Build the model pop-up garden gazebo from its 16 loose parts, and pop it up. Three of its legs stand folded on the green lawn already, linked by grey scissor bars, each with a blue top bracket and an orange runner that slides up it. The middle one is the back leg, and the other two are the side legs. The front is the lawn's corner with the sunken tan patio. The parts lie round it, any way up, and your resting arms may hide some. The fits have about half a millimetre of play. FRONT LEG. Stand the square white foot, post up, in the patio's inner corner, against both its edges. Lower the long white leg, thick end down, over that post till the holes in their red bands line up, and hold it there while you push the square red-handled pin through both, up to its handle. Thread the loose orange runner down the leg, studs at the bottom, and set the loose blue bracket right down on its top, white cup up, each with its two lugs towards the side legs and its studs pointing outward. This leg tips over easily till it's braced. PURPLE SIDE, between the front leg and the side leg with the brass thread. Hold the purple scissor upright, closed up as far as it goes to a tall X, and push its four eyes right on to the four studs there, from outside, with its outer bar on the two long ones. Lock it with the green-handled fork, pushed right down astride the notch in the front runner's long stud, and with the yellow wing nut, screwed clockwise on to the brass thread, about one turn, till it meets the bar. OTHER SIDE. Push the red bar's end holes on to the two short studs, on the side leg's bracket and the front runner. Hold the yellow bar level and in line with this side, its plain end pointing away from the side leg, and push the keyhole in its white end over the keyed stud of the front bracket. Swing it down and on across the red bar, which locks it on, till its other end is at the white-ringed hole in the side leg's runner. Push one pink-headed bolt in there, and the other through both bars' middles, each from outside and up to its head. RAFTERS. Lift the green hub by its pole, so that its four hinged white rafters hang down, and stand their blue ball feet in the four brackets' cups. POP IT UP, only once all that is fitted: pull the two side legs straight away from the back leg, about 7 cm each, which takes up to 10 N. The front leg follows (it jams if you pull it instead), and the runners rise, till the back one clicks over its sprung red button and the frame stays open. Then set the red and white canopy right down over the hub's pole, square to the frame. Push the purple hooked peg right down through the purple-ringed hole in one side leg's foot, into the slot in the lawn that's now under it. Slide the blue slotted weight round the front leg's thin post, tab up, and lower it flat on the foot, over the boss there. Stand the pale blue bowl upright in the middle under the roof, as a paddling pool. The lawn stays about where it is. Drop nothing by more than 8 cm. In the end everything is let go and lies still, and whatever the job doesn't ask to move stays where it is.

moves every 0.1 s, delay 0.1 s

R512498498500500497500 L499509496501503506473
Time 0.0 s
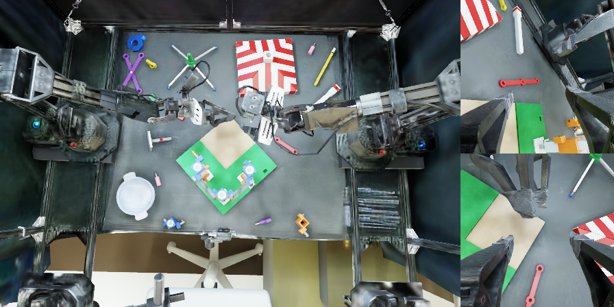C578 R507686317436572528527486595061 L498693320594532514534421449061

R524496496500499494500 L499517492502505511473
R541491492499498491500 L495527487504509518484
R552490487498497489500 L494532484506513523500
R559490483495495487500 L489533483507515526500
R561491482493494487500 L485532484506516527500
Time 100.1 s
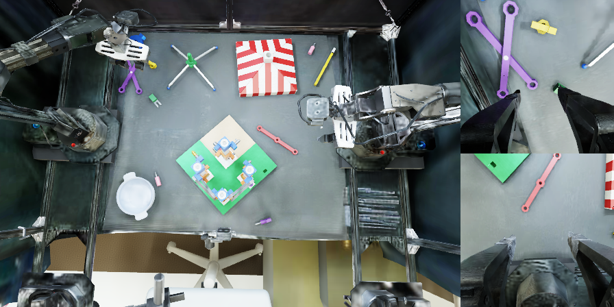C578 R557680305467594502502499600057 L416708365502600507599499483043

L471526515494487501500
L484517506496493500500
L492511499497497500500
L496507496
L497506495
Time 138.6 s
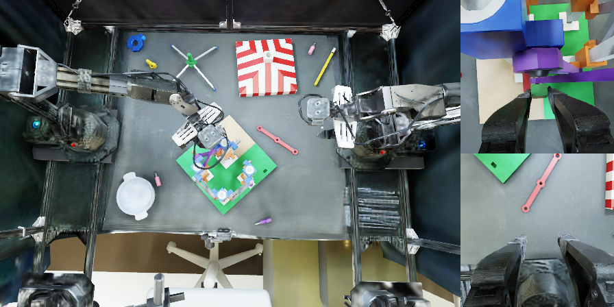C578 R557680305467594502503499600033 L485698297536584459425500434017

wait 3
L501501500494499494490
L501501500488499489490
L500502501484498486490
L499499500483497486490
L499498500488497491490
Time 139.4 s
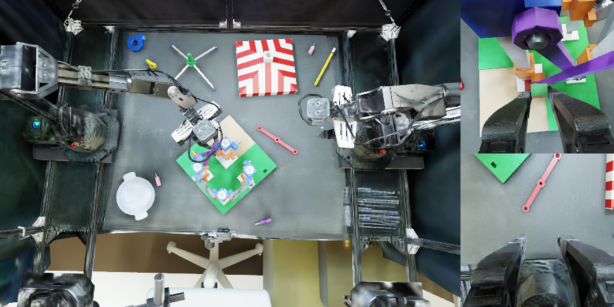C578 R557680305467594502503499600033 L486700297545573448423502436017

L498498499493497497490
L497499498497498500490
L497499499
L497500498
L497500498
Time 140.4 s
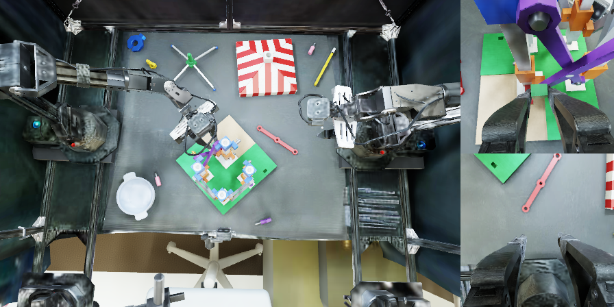C578 R557680305467594502503499600033 L486699297550566444425500433017

hold
L499502499
L500502499
L500503499
L500505499501501500490
L499505499
L500505499
L500508499
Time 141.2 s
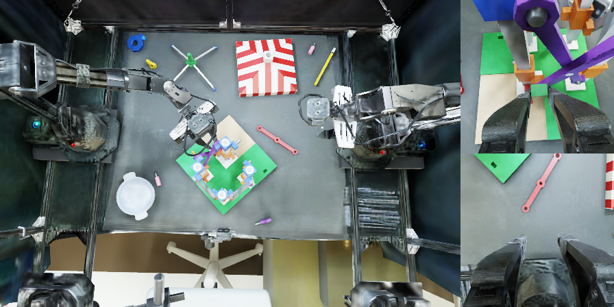C578 R557680305467594502503499600033 L486700297551566444425501433017

L500510499
L500512499
L499513499
L500500500500500500490
L500500500
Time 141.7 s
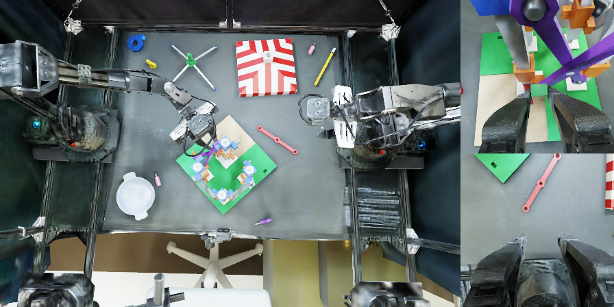C578 R557680305467594502503499600033 L486701297551565444425502434017

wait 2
L501500499
hold
L503499499500500501490
L503500499
L503500498
L503500499
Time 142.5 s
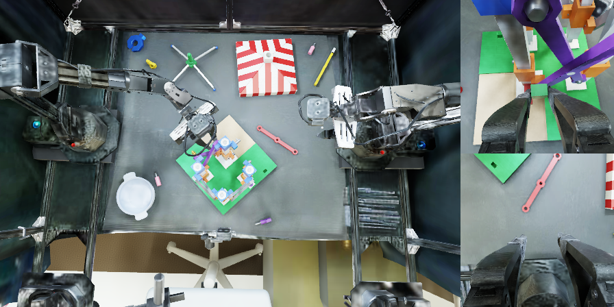C578 R557680305467594502503499600033 L486701297551566444426501433017

L503502499
L503506499
L503507499
L502509499
L501510499
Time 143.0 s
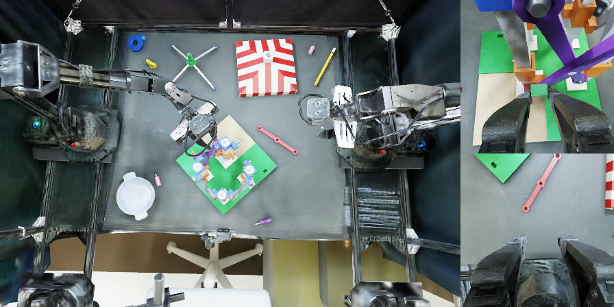C578 R557680305467594502503499600033 L486702297551566444426501433017

L501509499
L501508499
L501506499
L501506499
L501505499
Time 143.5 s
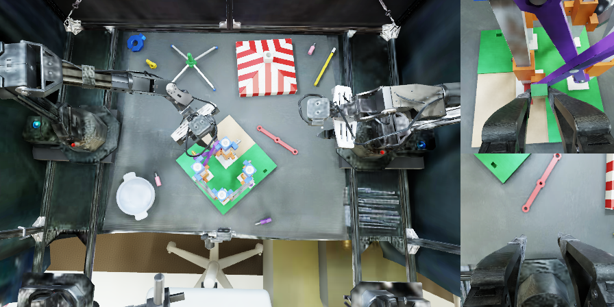C578 R557680305467594502503499600033 L486703297551566444425501434017

L501505499
L501504499
L501504500
L500500500
hold
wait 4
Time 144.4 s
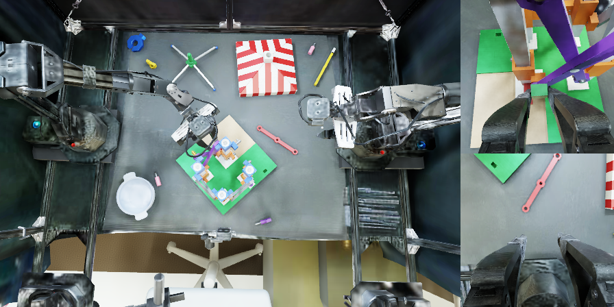C578 R557680305467594502503499600033 L486704297550566444425500434017

hold
hold
L501500501500500500514
L500500501500500499509
L501500500500500499506
hold
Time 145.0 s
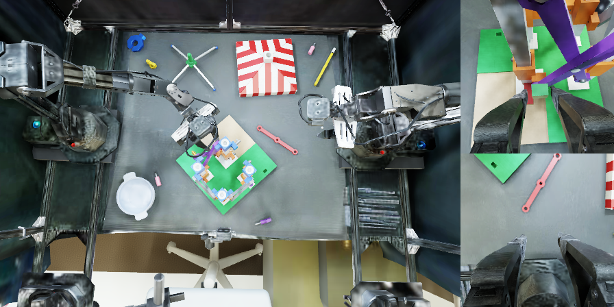C578 R557680305467594502503499600033 L486704297551566444425501433026

hold
hold
L496495505
L492490509
L482485521499495503535
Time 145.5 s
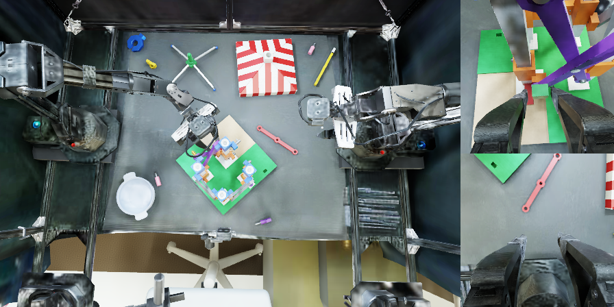C578 R557680305467594502503499600033 L486703297550566444425501434026

L475483532499489506535
L468490542499481510522
L465498546500476513505
L464506546499473516500
L466508546499472516500
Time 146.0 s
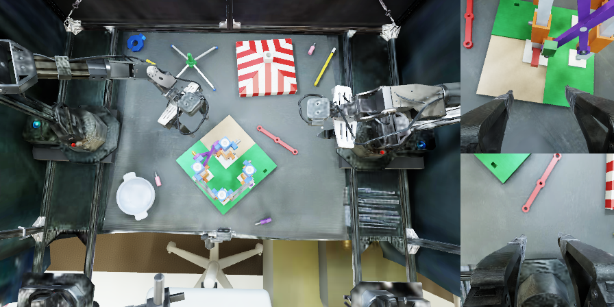C578 R557680305467594502503499600033 L475699313553572455444490418060

L465510546500472516500
L465510546500471516500
L466509545500472516500
L465510545500472516500
L464511545500472516500
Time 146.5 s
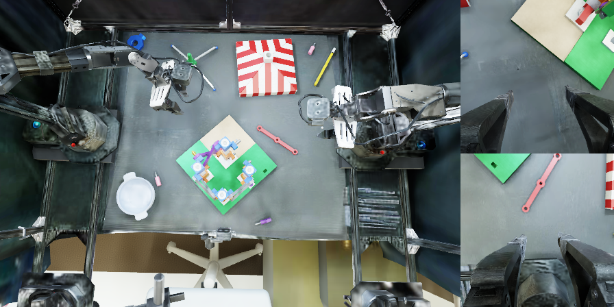C578 R557680305467594502503499600033 L460703333549584476490479403060

L464511545500472516500
L465510545500472516500
L466509546500472516500
L467508548500472516500
L466509548499472517500
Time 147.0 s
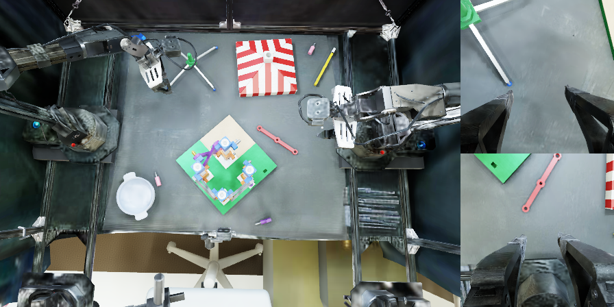C578 R557680305467594502503499600033 L445708352534594493538480410060

L467509547499472517500
L467508547500472517500
L469507544500474515500
L471506542500476514500
L477504534501482511500
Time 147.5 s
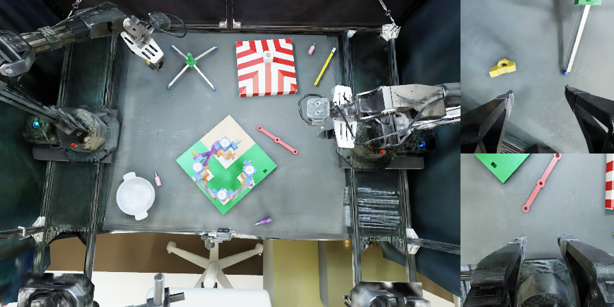C578 R557680305467594502503499600033 L431712371511599500576492436060

L481503526501486509500
L489501516501492505500
L494500510501496502500
L498500505
L500499504
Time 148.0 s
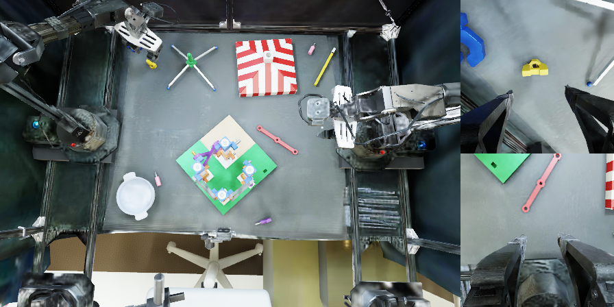C578 R557680305467594502503499600033 L425713378502600500586499448060

L500499505
L499499504
L499499503
L499499503
hold
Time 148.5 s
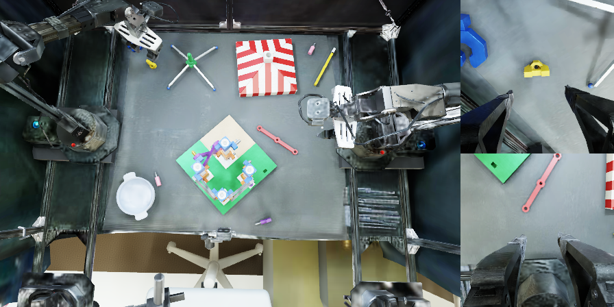C578 R557680305467594502503499600033 L425713379501600501586499449060

hold
hold
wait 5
L501506500
L501513499
L500523498499501501500
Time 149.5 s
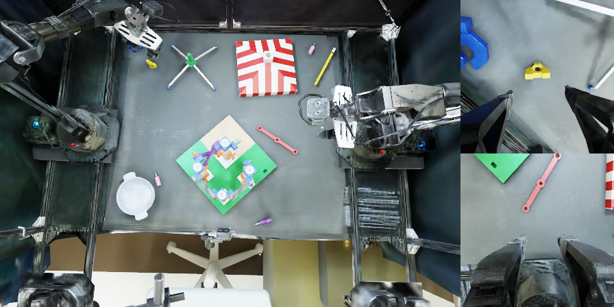C578 R557680305467594502503499600033 L425713380502600502586499449060

L498530495
L497530494
L497527494
L496523494
L496520494
